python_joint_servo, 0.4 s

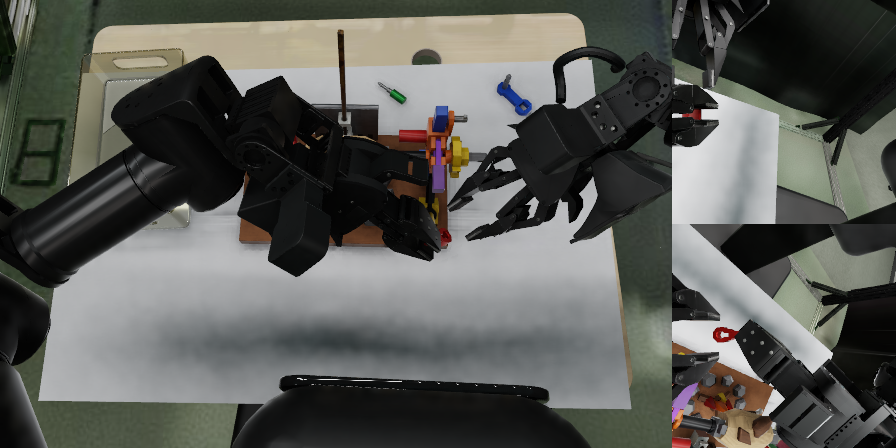R joints -91 -66 101 -120 -48 8 62, 326 -98 210, -31 68 -67, 89 46 6, 29. L joints -52 40 -63 -110 12 -23 -68, 300 -50 208, -38 -73 -56, -30 68 -67, 9. Camera 137 8 821, 29 6 -96, 1 -100 -6
right.servo_j([-1.588, -1.154, 1.757, -2.087, -0.842, 0.134, 1.087])
right.gripper.move(0.029)
left.servo_j([-0.907, 0.690, -1.100, -1.913, 0.207, -0.408, -1.191])
left.gripper.move(0.009)

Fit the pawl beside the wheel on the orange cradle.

right.servo_j([-1.578, -1.141, 1.762, -2.114, -0.825, 0.146, 1.050])
left.servo_j([-0.909, 0.690, -1.100, -1.913, 0.205, -0.406, -1.192])
left.gripper.move(0.000)
